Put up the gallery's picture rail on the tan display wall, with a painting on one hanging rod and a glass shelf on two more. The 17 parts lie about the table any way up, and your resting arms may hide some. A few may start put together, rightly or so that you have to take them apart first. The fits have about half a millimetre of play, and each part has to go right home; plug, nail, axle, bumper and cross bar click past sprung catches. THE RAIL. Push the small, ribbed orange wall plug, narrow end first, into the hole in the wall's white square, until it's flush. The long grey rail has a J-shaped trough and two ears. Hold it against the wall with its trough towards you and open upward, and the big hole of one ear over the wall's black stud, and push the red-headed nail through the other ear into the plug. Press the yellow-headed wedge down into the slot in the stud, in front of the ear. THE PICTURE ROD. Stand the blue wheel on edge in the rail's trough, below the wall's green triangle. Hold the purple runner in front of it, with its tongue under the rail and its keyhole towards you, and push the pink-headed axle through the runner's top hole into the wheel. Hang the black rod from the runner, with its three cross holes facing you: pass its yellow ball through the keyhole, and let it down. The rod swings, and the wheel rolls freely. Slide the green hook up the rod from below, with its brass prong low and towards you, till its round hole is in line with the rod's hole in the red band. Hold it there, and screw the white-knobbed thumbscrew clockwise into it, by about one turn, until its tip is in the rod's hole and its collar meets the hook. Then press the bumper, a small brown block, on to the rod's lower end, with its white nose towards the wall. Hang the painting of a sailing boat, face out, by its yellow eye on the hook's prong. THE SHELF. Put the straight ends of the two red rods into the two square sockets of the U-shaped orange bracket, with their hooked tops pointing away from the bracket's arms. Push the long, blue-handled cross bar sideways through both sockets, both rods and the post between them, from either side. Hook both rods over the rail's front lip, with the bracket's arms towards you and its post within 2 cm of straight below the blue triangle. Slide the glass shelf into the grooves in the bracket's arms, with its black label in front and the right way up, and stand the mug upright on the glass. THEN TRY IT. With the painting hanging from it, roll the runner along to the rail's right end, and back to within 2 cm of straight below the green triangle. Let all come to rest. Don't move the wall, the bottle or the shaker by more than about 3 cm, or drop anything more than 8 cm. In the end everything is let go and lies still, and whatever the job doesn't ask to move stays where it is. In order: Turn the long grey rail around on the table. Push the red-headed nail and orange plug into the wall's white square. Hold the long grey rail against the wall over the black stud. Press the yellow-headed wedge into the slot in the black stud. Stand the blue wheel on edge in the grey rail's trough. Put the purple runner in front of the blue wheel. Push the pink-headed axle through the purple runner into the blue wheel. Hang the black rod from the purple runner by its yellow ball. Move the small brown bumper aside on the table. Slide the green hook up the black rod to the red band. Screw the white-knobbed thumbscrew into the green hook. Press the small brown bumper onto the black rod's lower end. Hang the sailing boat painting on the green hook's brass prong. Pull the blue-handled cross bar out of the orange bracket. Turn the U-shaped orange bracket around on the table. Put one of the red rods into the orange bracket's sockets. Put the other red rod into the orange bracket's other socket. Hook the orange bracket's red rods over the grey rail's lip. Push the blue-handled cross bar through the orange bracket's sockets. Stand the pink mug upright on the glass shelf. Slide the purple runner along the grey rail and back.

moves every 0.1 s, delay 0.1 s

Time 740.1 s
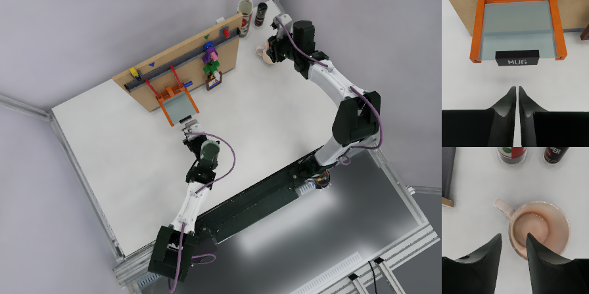C583 R554713378453559566581499558030 L471712297456531584589503545003

R493515501499496501500 L494483518506499499500
R494513499499497501500 L495481516506499499500
R494510499499497501500 L494481515506499499500
R494509499500497501500 L494481515506499499500
R494508499 L494483514506499499500
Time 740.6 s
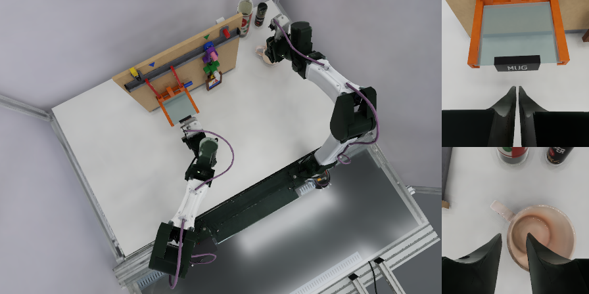C583 R553717379453559566581499559030 L471712299457531585589503545003

R494510499499497501500 L494484514505498499500
R494510498498498501500 L494483514505499499500
R494508498499498501500 L494482515506498499500
R494505497 L494483513505498500500
R496502497 L494484512505498500500
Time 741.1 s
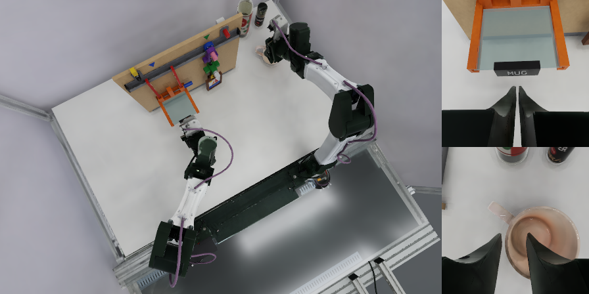C583 R553719380453559565580499559030 L471712301457531585589502545003

R496502497 L494484511505499500500
R497503496 L494484511505499500500
R497503496 L494483511505498500500
R497503496 L495483511506498499500
R497504495 L496485509505499499500
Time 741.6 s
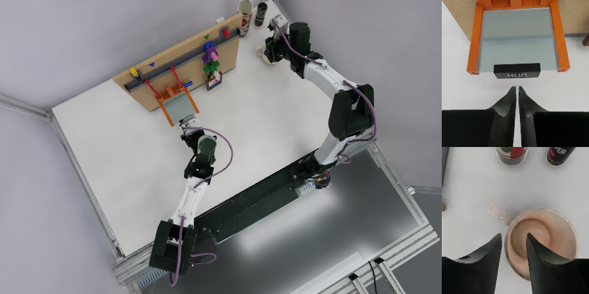C583 R553719381452558566580498560030 L470711301456531585589502545003

R498504496 L497490506504499500500
R498504496 L498495503
R499503497 L498495503
R499501498 L498495503
L498495503
